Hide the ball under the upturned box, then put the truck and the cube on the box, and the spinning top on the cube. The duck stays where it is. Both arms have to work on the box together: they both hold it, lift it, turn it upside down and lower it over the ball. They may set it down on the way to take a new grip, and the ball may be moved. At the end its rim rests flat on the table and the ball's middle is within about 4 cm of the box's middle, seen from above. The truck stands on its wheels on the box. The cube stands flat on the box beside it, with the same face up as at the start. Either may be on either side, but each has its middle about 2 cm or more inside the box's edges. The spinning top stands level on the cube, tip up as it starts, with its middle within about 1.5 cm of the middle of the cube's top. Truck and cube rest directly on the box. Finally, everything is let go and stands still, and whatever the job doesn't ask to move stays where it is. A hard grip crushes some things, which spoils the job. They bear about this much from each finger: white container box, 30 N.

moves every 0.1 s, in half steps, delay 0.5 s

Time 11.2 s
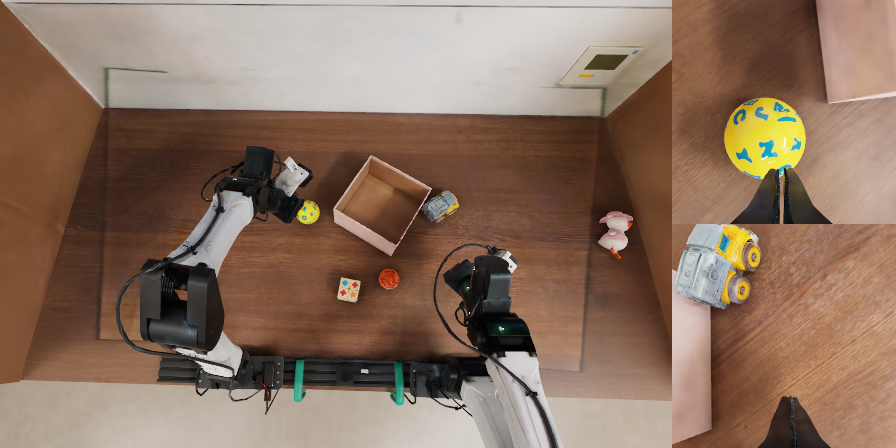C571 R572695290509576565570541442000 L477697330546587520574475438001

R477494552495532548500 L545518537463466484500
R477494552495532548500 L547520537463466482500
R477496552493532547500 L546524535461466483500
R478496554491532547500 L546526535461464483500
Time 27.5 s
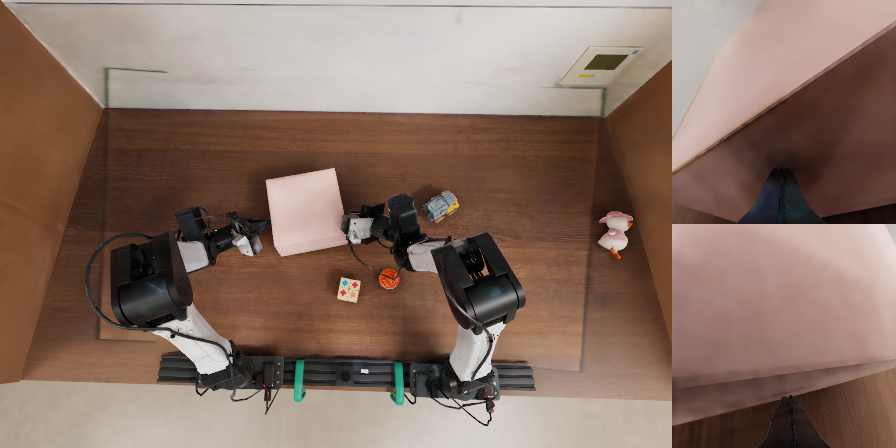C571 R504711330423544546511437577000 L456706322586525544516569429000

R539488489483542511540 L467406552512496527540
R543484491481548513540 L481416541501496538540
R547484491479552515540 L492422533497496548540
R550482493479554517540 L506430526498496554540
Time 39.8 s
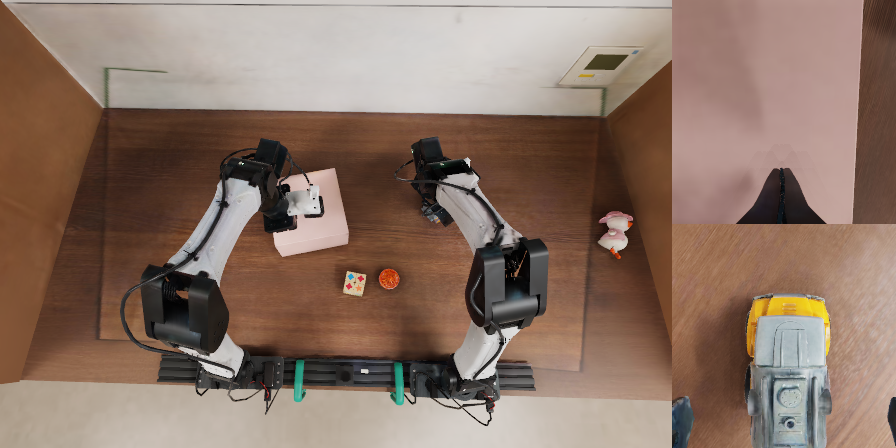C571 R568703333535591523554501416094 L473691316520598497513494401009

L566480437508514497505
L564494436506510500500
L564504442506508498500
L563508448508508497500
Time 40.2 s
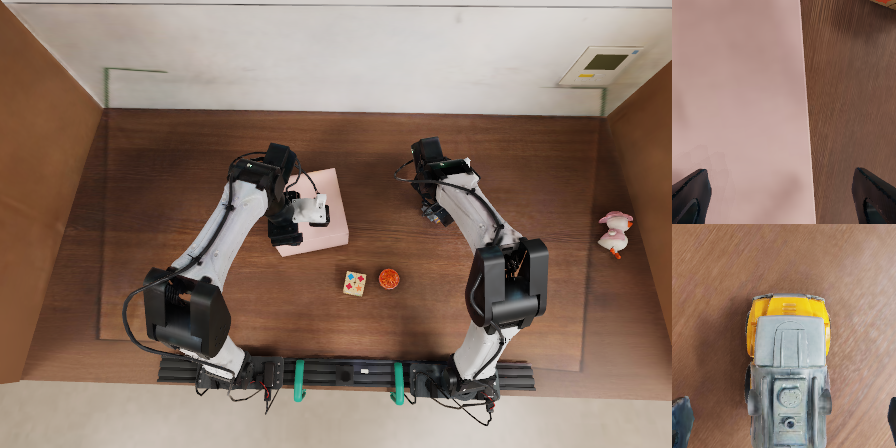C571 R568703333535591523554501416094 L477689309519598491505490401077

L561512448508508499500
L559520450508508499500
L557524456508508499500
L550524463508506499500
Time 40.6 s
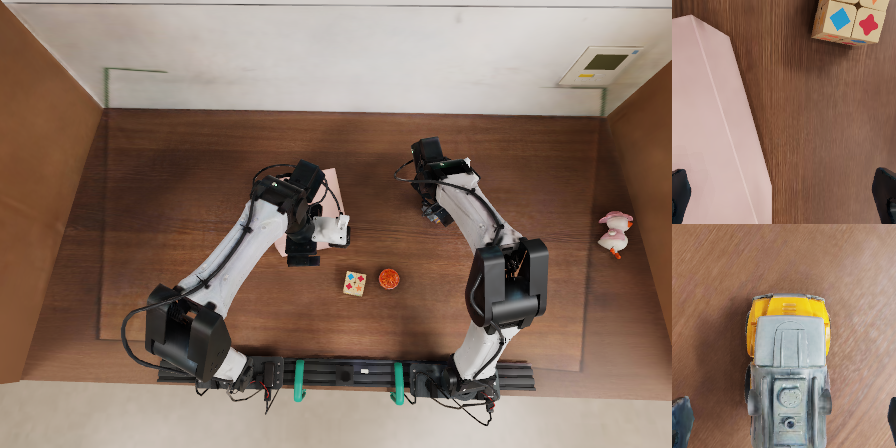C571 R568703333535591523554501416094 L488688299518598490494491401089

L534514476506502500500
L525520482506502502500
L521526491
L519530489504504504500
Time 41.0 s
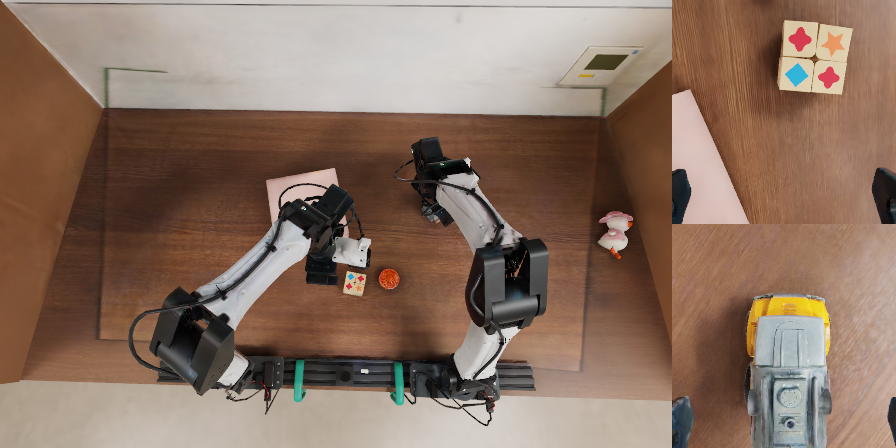C571 R568703333535591523554501416094 L498694290518598489486491401089

L513530489
L511524491
L512518493504502502500
L512516495
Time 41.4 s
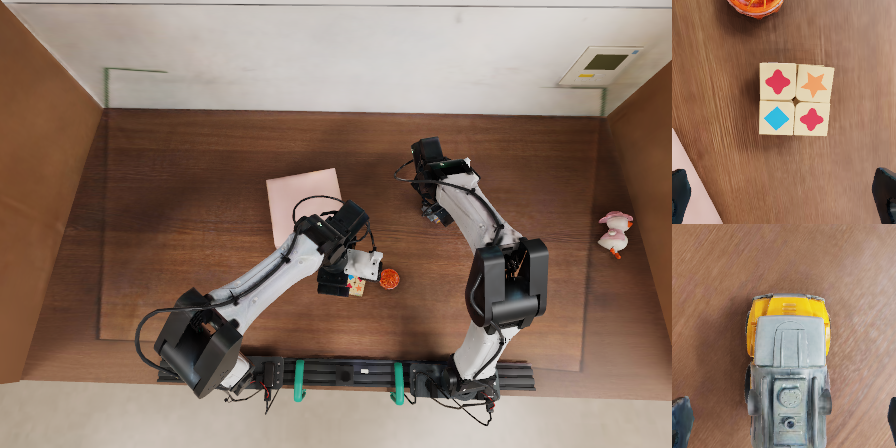C571 R568703333535591523554501416094 L504698286520598490482494402089

L512516495
L512516493502502504500
L512514493
L510510495
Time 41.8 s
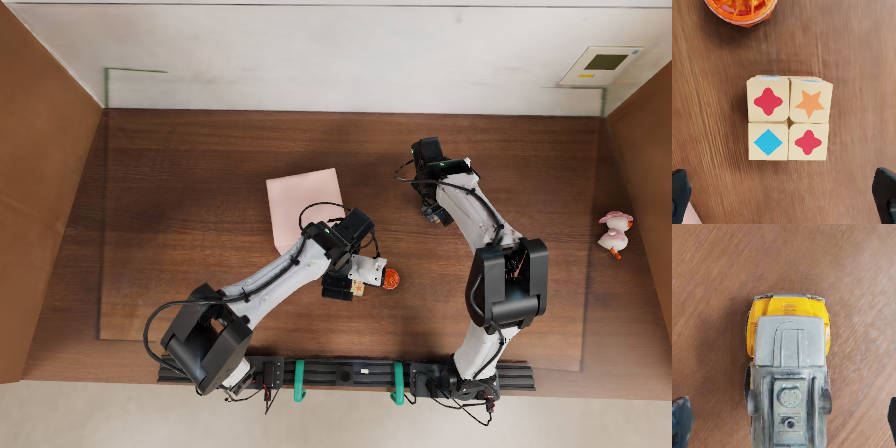C571 R568703333535591523554501416094 L506703285519598489480493402089

L508504497
L506502500
L506500500
L506500500
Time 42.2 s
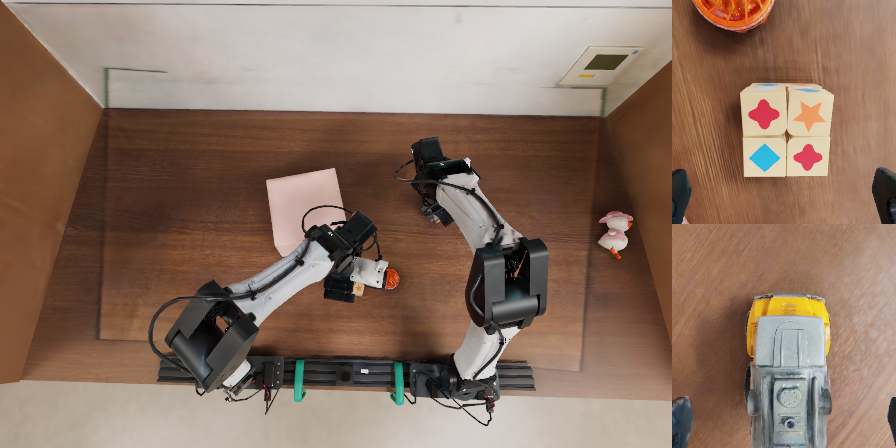C571 R568703333535591523554501416094 L507706284518598489479493402089

hold
hold
hold
hold
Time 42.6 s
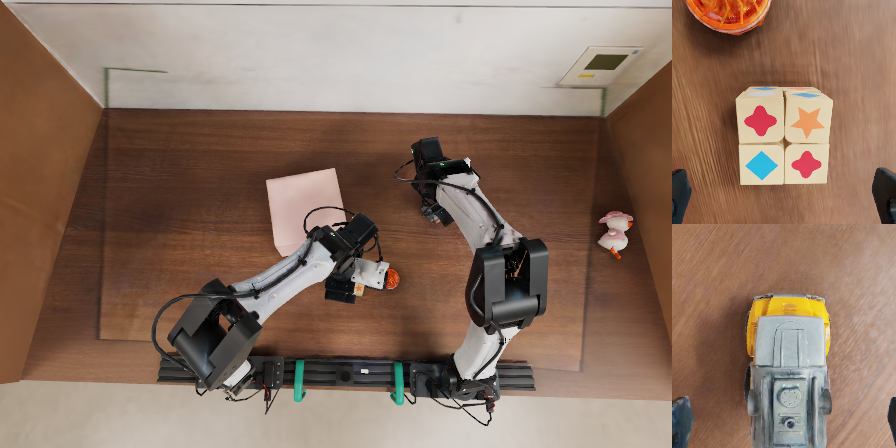C571 R568703333535591523554501416094 L508706284518598489479493403089

hold
hold
L508518497502502498500
L512534495
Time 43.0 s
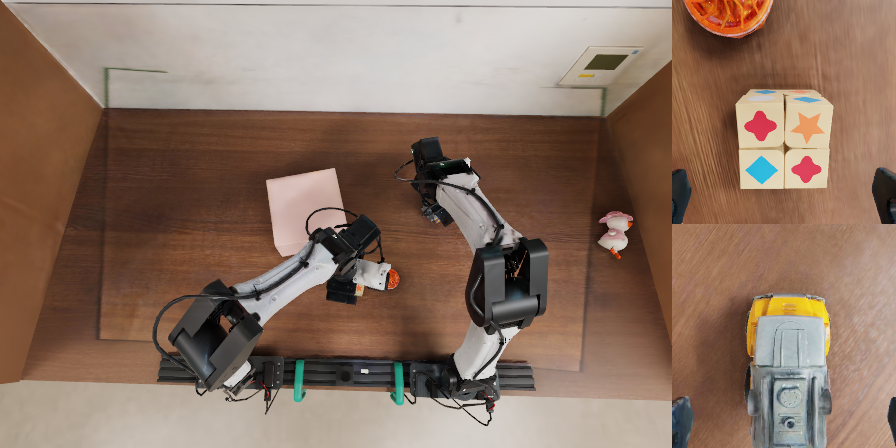C571 R568703333535591523554501416094 L508707283517598490479494402089

L509542487498504502500
L503538488496502504500
L502530494
L500524496
L500522496
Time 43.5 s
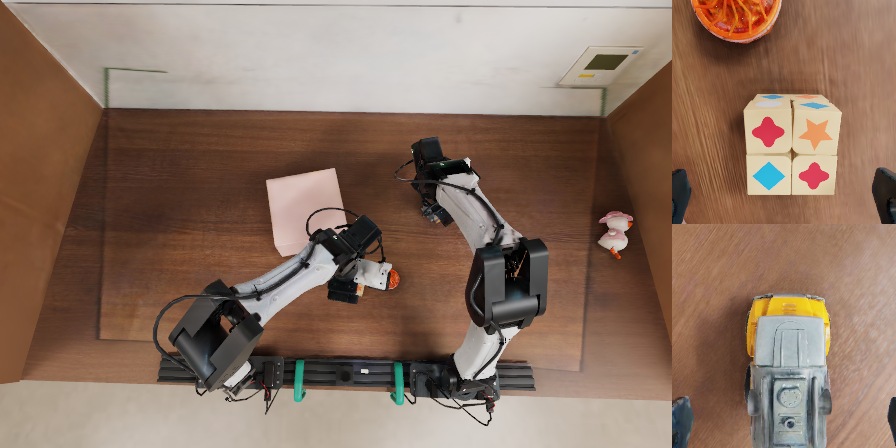C571 R568703333535591523554501416094 L510708284519598492479496402089

L500520494
L500518496
L498516496
L498516496
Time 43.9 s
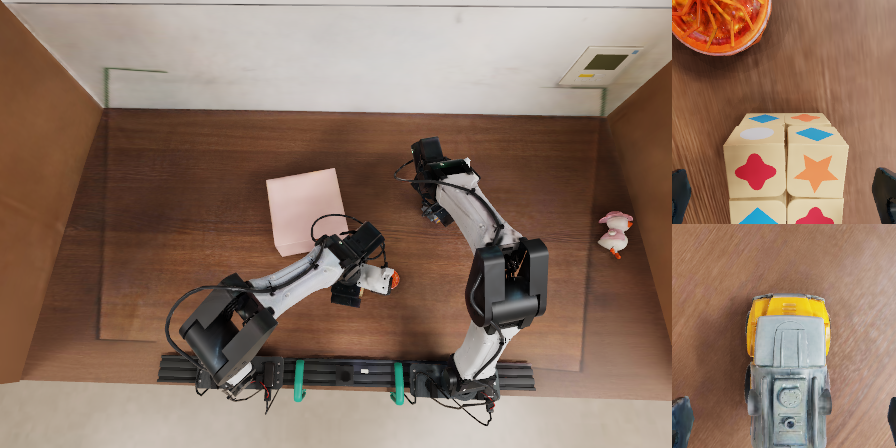C571 R568703333535591523554501416094 L511714283518598491477496403089

L498512496
L498508496
L498504496
L498502498
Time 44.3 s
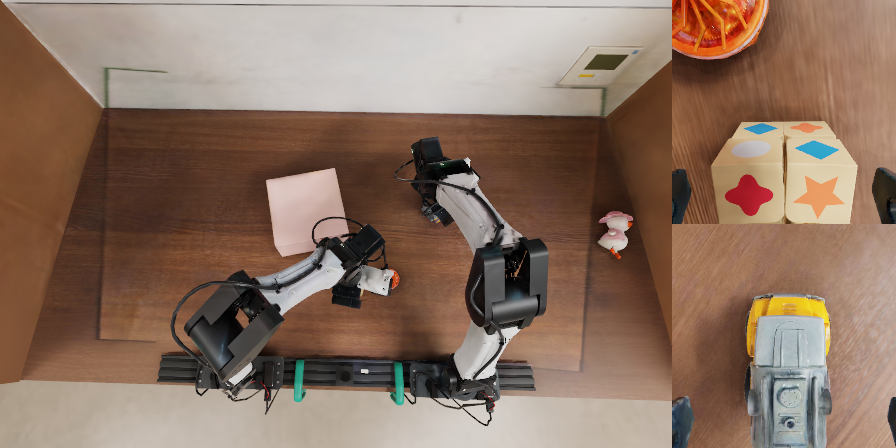C571 R568703333535591523554501416094 L512716283518598491477496403089

L498502498
hold
L498504498498500500460
L498506498498500500460
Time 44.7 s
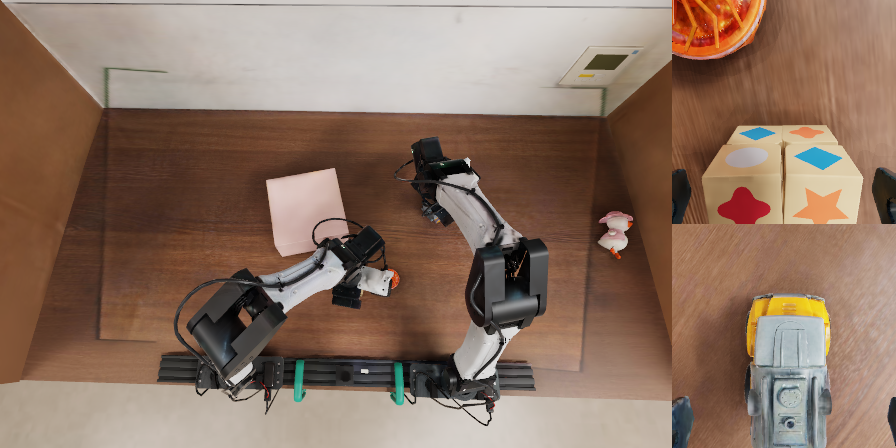C571 R568703333535591523554501416094 L511718282518598491477495403089

L500504500500500500460
L500502500500500500460
L500500500500500500460
L500502500500500500460
L500502500500500500460
hold
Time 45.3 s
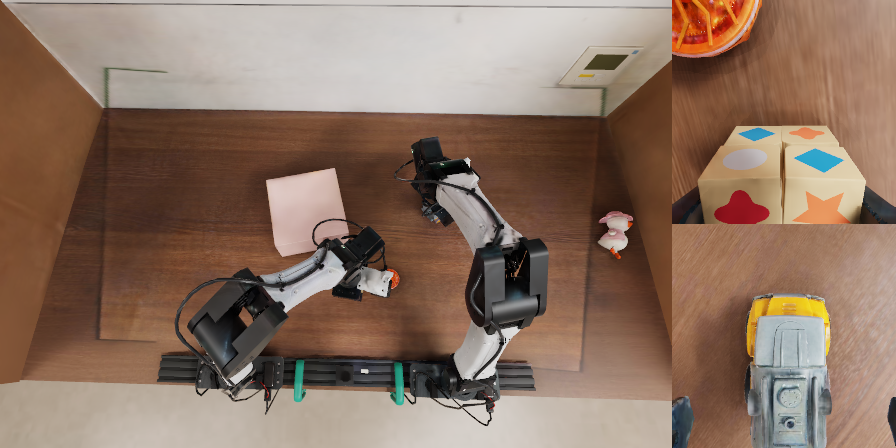C571 R568703333535591523554501416094 L511718282517598491478495403050

L496478506500494500490
L491456511500490500490
L478418526502482498490
L471382542504478496490
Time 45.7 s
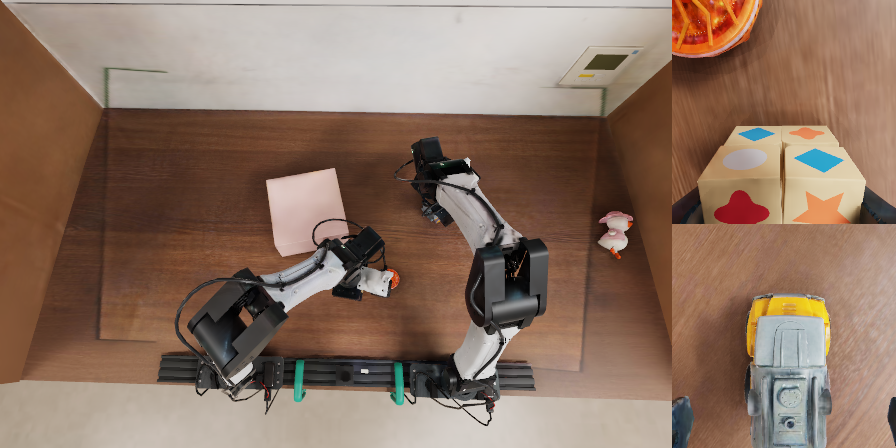C571 R568703333535591523554501416094 L511718282517598491478495403050

L473354572513476487490
L474346586517478483490
L460358585515480485490
L449370582513484487490
L442380584515486489490
L438384586515488487490
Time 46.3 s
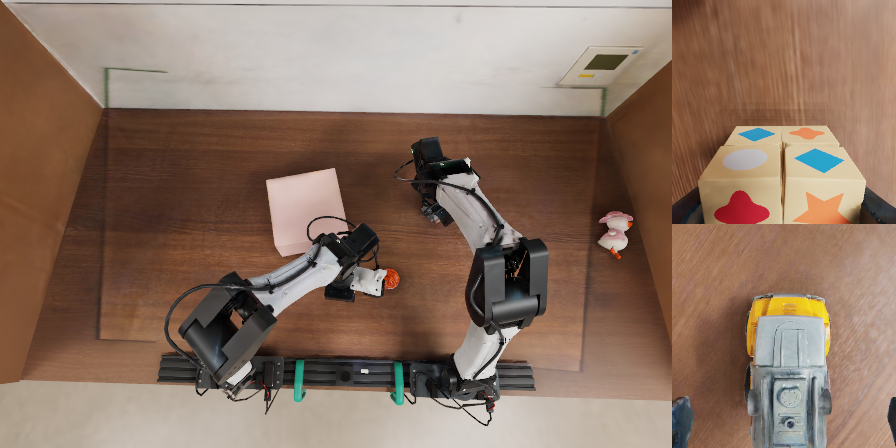C571 R568703333535591523554501416094 L504711281511598485485487402050

L437404582515490487490
L441422578515490489490
L446442566511492491490
L448470564509492491490
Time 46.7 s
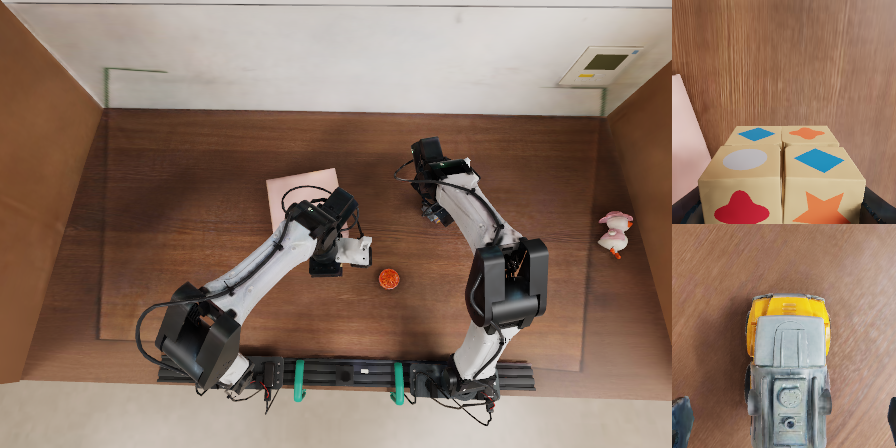C571 R568703333535591523554501416094 L495694292514598488498488401050

L450492561505490492490
L453500553504490494490
L469494546508494493490
L482494537509498491490
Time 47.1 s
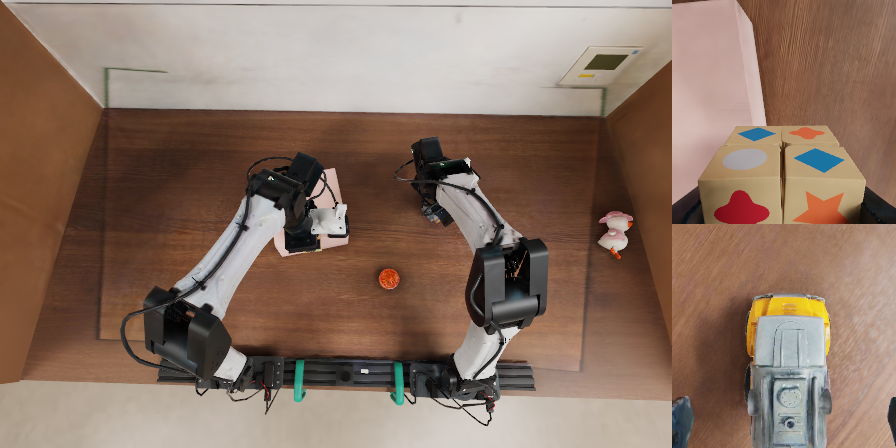C571 R568703333535591523554501416094 L484683304516598494508492401050

L490498529509500491490
L493506520508500493490
L493512511
L490512505
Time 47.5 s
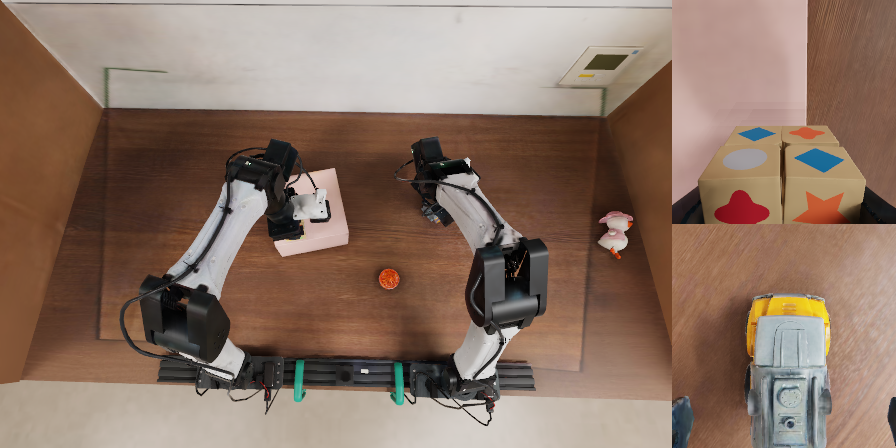C571 R568703333535591523554501416094 L475685311517598493515491402050

L490508505
L492508505
L494508502
L494510502
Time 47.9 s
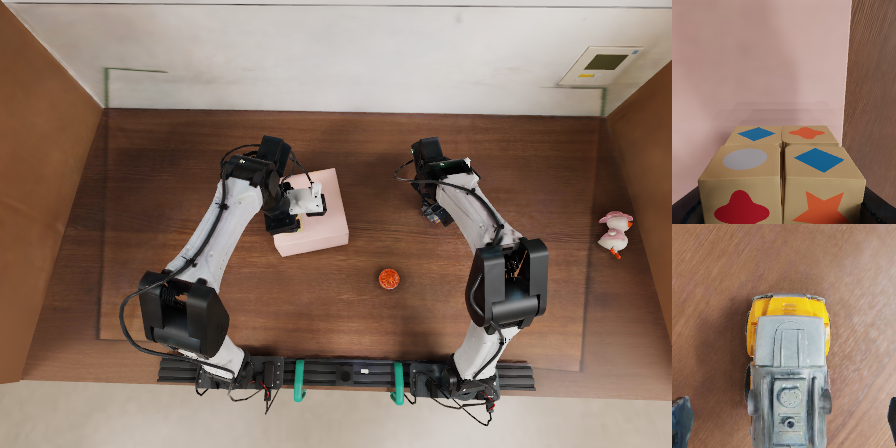C571 R568703333535591523554501416094 L473687315518598498516495401050

L494506502
L494500502
L494496502
L494494504
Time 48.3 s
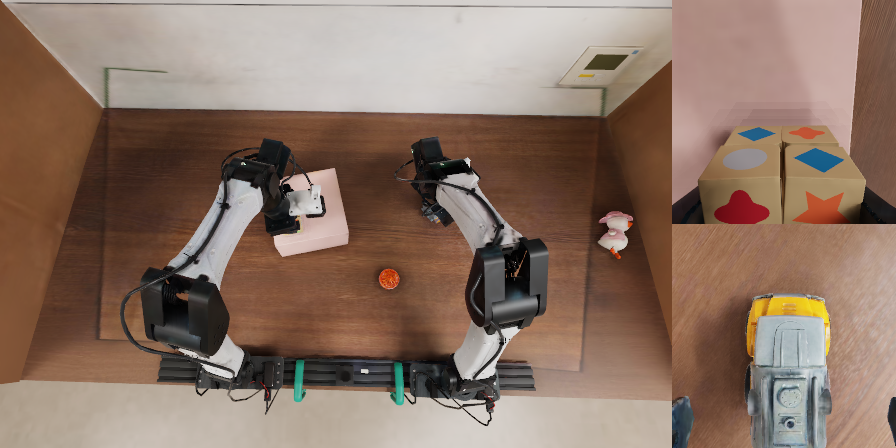C571 R568703333535591523554501416094 L473690316518598498516495401050

L494494504
L496494502
L500494502
L502494500
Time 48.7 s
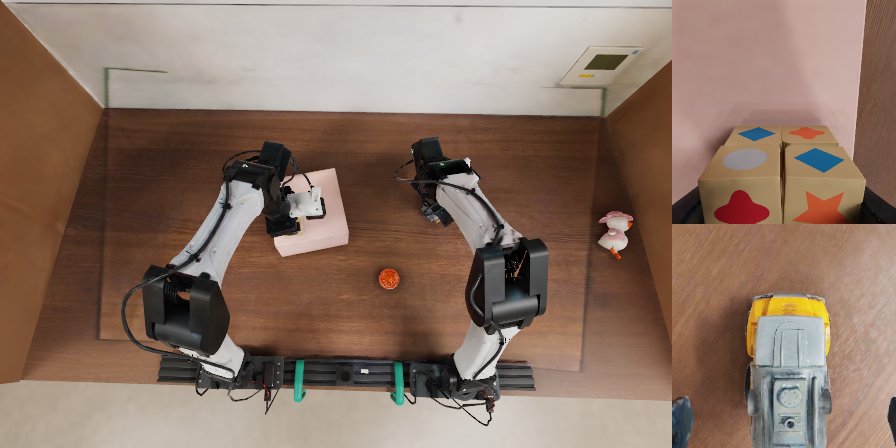C571 R568703333535591523554501416094 L473692315518598498516495401050

L502494502
L500496502
L500496502
L500496502
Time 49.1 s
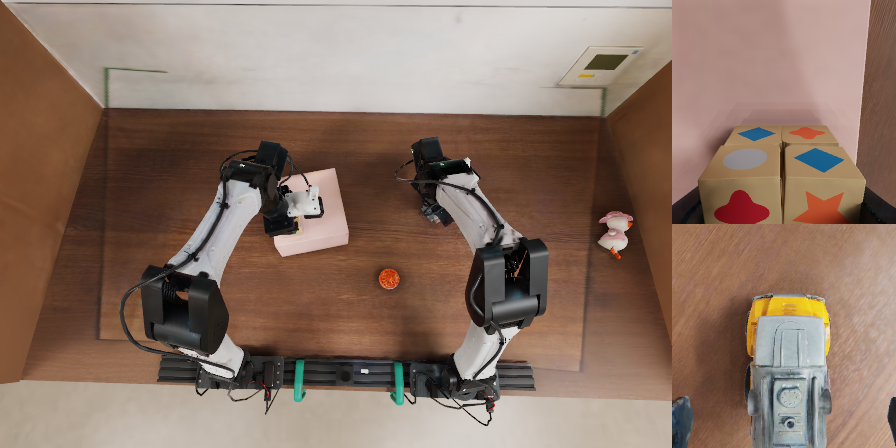C571 R568703333535591523554501416094 L472692316519598498516495401050

L500496502
L500496502
L500496502
L500496502
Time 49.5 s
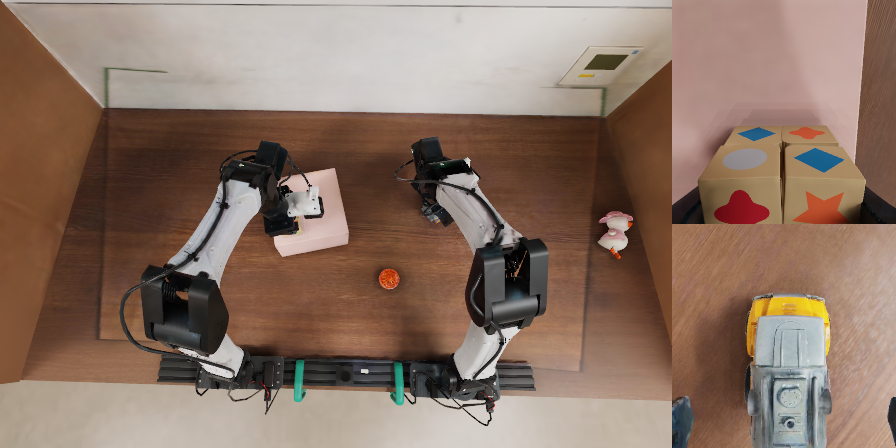C571 R568703333535591523554501416094 L472692316520598498516494401050

L500496502
L500496502
L500496502
L500496502
L500496502
hold
hold
L500496502
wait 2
R508528501498500502500 L500496502500498500516
R516558505 L500496502500498500516
R518564501 L500498502500498500514
R523574484488500501500 L496484498
R519570489490500501500 L494468496
R517556491492500501500 L490446501
R513546485492500501500 L488432503
R509532485494500500500 L488436499512490495500
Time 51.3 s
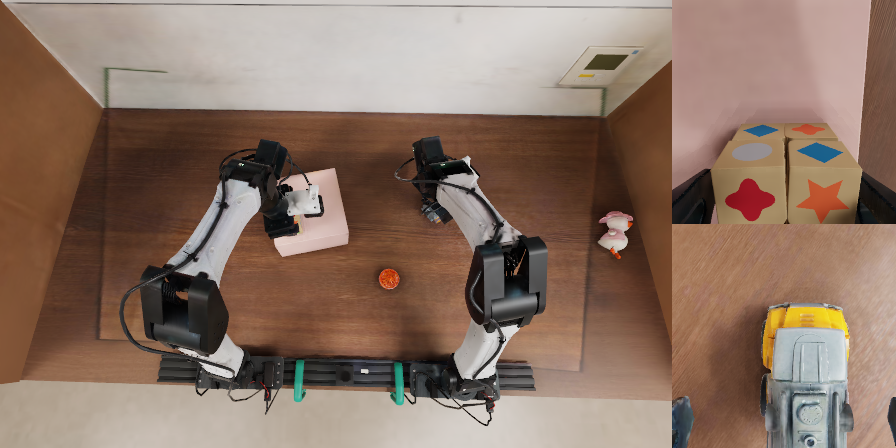C571 R568705336534590526554504416094 L472691316520598498516495401064

R507522485 L488448497522482493500
R507520485 L485462481523474490516
R507520483 L482480465517470489516
R507518485 L479498457511468489507
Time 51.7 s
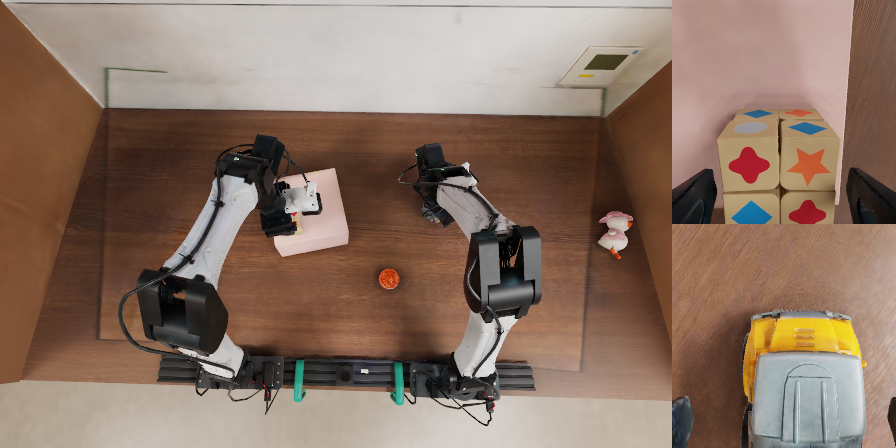C571 R571714336534591524553502416094 L471685315520598496517493402064

R507518485 L479506455509468489500
R505516488496502500460 L479508455509468489500
R504514494498500500460 L477508455509468489500
R502508496498500500460 L475510458509470491500
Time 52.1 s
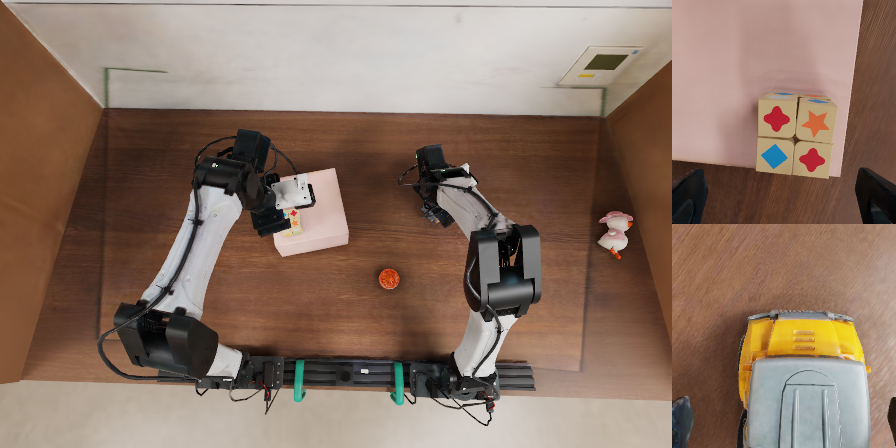C571 R571714336534591524554503416094 L469675316523596513525507403076

R500506496498500500460 L475514458507470491500
R500506496498500500460 L475518462508472493500
R500506496498500500460 L474520466508472493500
R492482497498498500490 L474522468506474496500
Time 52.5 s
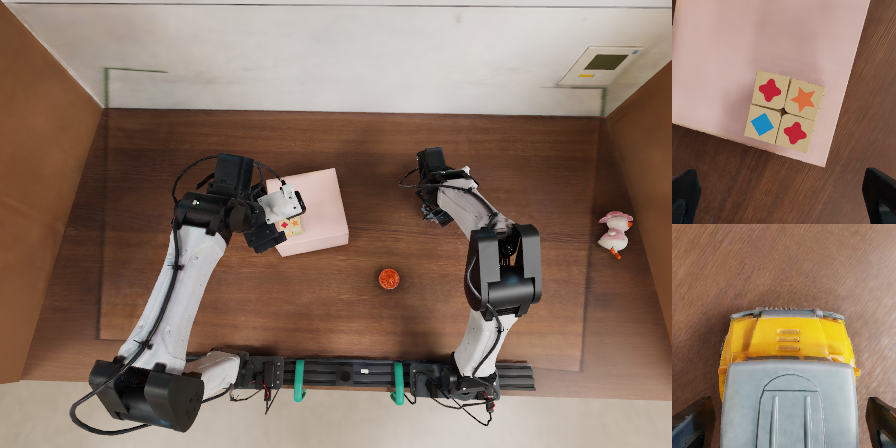C571 R572716335534591523553501415065 L466672310526593527540515410080

R486460497498494500490 L474522470506474496500
R464438502500482500490 L478524475504478498500
R443418510504470502490 L481526479502478498500
R433406521508466505490 L483530485500482498500
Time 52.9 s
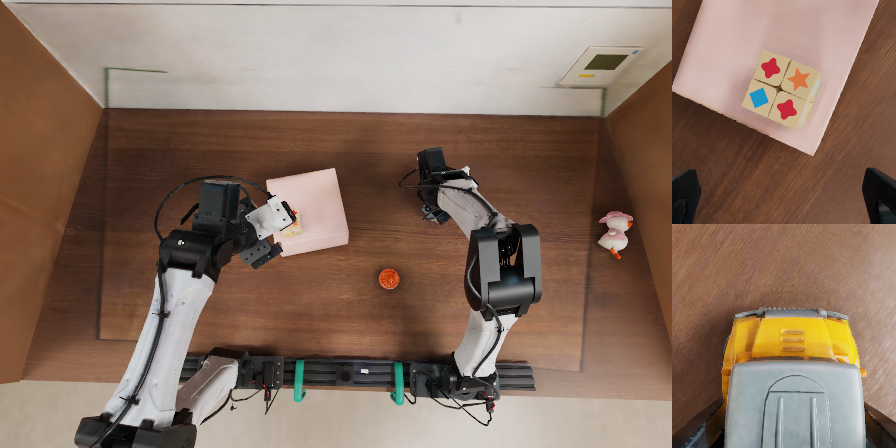C571 R572716335534591523554501416057 L463669304527587540553521418080

R420392531514464505490 L483530487498484500500
R416384536520466505490 L485530487498484500500
R410386532520466505490 L485530487500484500500
R430402527518474505490 L487530489498488500500
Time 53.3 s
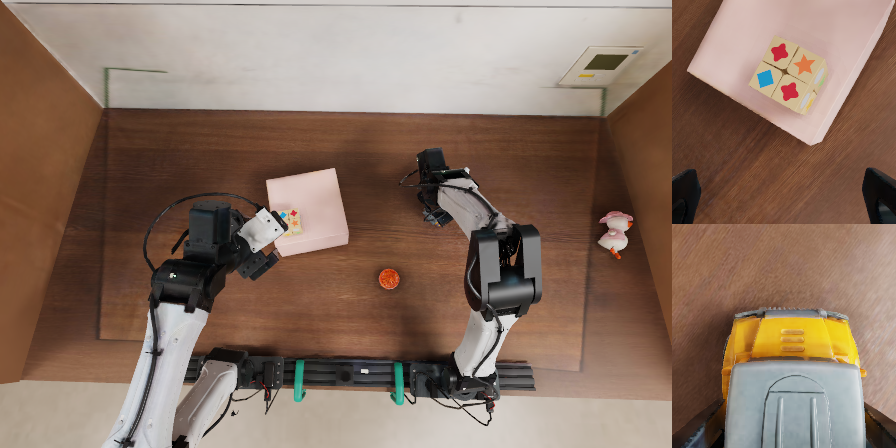C571 R571716332534592518556495417057 L460668300526583550562525426080

R430408527518476505490 L489530491498488500500
R423406523516476505490 L489530493498488500500
R409400522516472505490 L487530489498488502500
R425410523518478507490 L489528491496490502500
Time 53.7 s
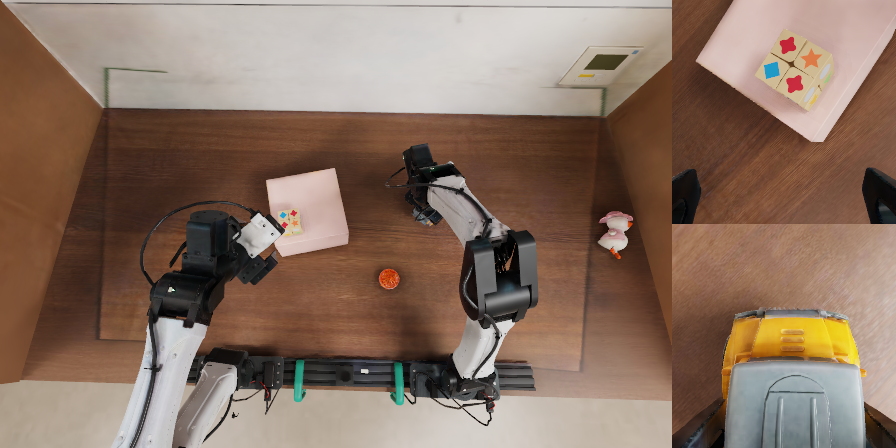C571 R561709332529593520569493428057 L459669299524580554568526431080

R425418519517478507490 L491530493498492502500
R421420513514478505490 L494534494498492502500
R405414516516474505490 L493536492498490502500
R421430517514478505490 L493532492496492502500
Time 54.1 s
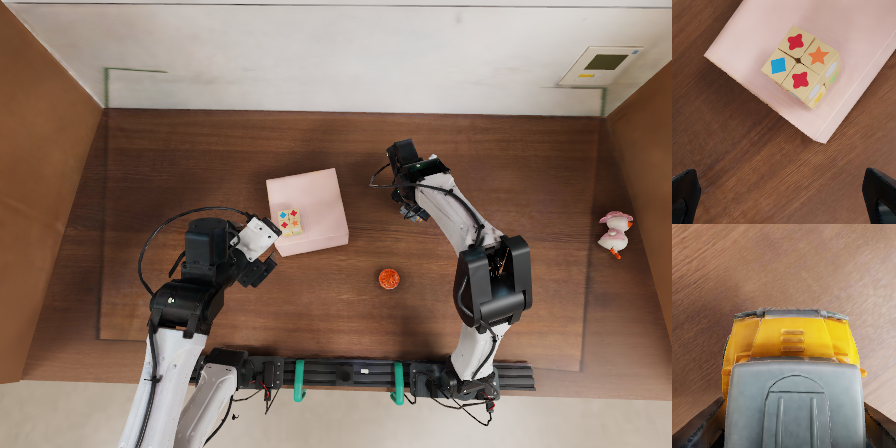C571 R551703332526594523578494438057 L458669298523578558571527435080

R423442513510478505490 L493532492496492502500
R418450509508478503490 L496532494496492502500
R406448510508474503490 L498534494496492500500
R420452507508478503490 L498532494496494502500
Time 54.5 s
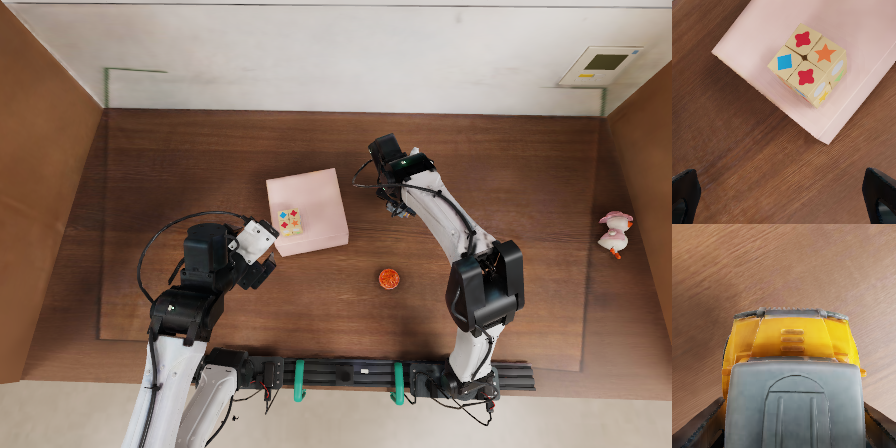C571 R541696333522594528585496447057 L457669297522576561574528439080

R420454507508478505490 L499532492496494502500
R416454508508476503490 L499532492496496502500
R402454509508472505490 L498532494496494502500
R418460503508476505490 L498532494494496502500
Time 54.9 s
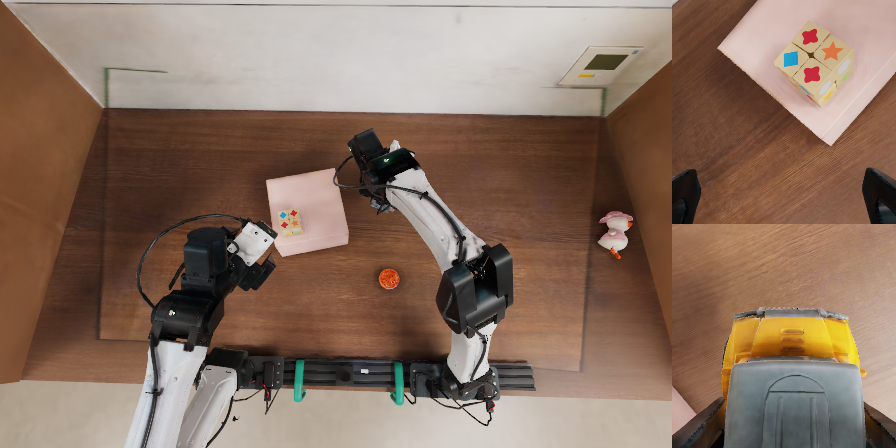C571 R530690334518593532590498456057 L456670297520575563576528442080

R418464502508474505490 L498532494494496502500
R414464502508470503490 L500532494496496502500
R404464502508466503490 L500532494496496502500
R404474498506462504490 L500532494496496502500
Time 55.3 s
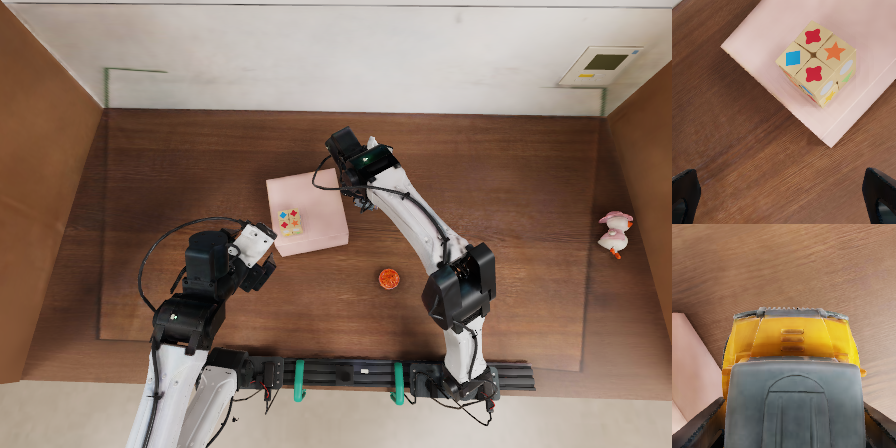C571 R519687335514593533594498467057 L456670297519574564578528444080

R418480500506462506490 L498532494496496502500
R434484498506466506490 L500532494494496502500
R446478502508472505490 L498524494496496502500
R454482501508476505490 L500518496
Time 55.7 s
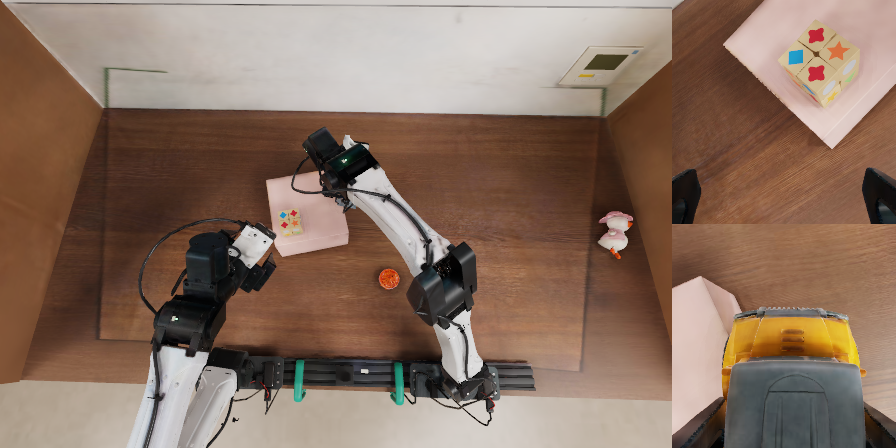C571 R507686336508593536598499480057 L456671297519573565579528446080

R460486501508478505490 L500518496
R466490498506480506490 L500516498
R473498490504482502490 L498508500
R477498490504486502490 L500506500
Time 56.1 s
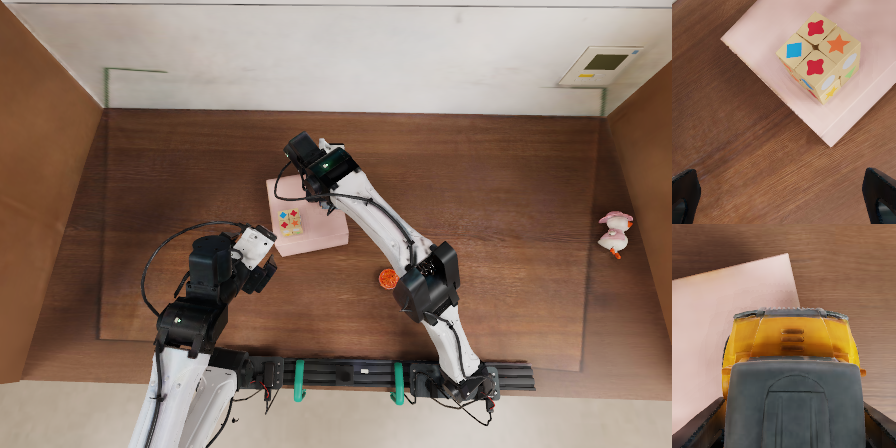C571 R497688335502593536600499496057 L455672296518573566580528447080

R479492489504490502490
R481496487502492504490
R481496487502492504490
R483494485500494502490
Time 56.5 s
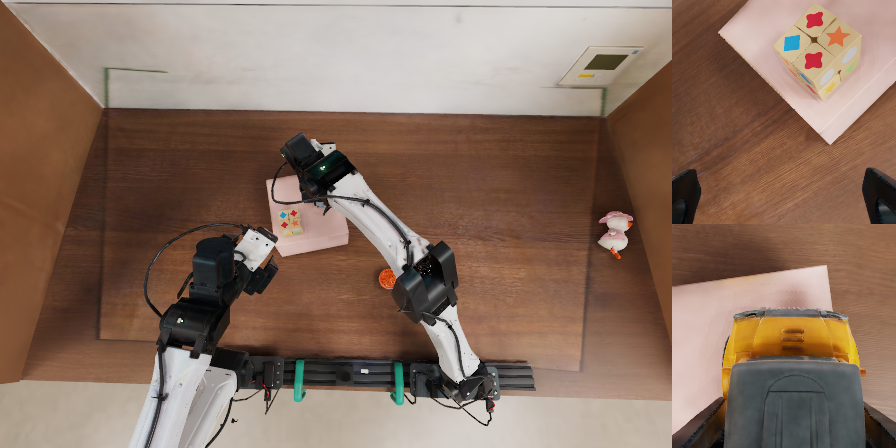C571 R494689337498592538600500505057 L455674296517574565580528447080

R483494485500494502490
R483494485500494502490
R483494485500494502490
R483494485500494502490
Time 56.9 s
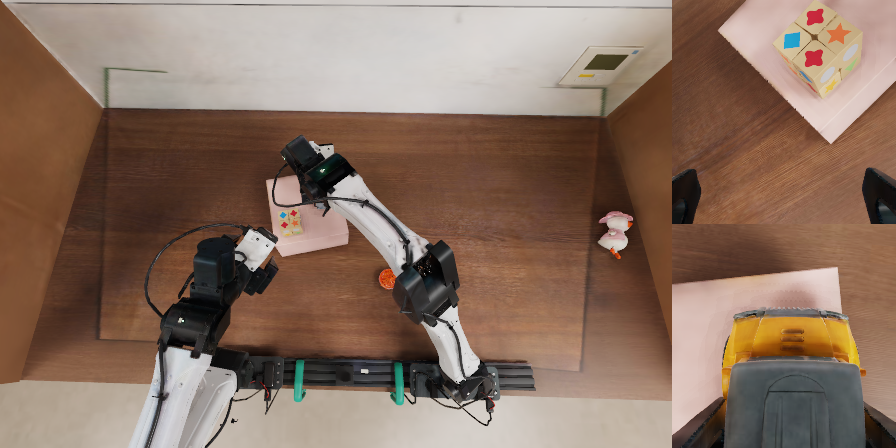C571 R493690337497592539600500508057 L455675296516574565580528448080

R483494485500494502490
R483494485500494502490
R483494485500494502490
R489496491500494502522 L494492500500492498500
R496500496500494502522 L490484501500486494500
R497478488500494502518 L476480502501476490500
R493446482 L464474502501472488500
R492414476 L456472505503470488500
R487382479509498507500 L452468507505468488500
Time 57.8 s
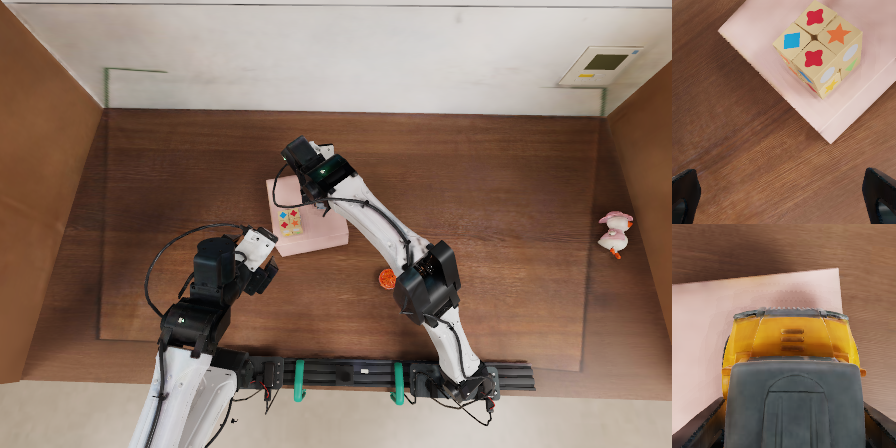C571 R493691337496592540600501508058 L455675296516574565580528448080

R479382489513498513500 L464466508507476489500
R492398472515492513500 L468468508507480489500
R510414447511488511500 L468470508507482489500
R524412432509482509500 L468470508505482492500
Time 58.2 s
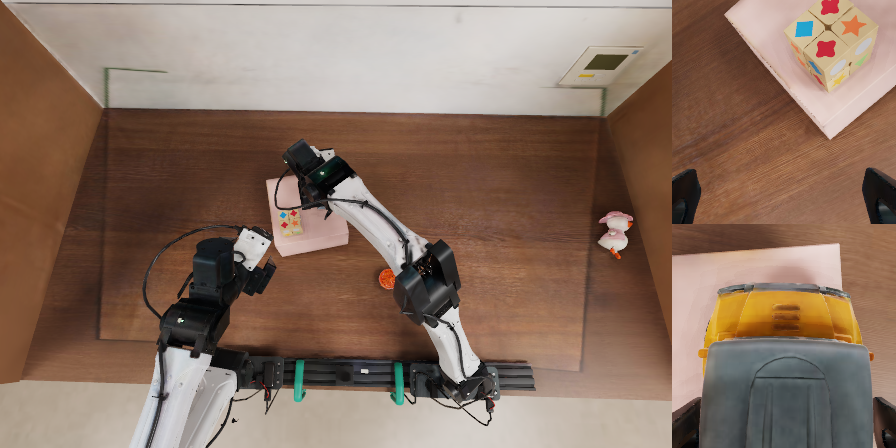C571 R495693335499594535599497510077 L453676295513575564586524455080

R529424430511482511506 L474472508505484492500
R533450428511482509506 L478472507507486491500
R541474423507482508500 L478474507507486491500
R526478442504486506500 L484474507505490492500
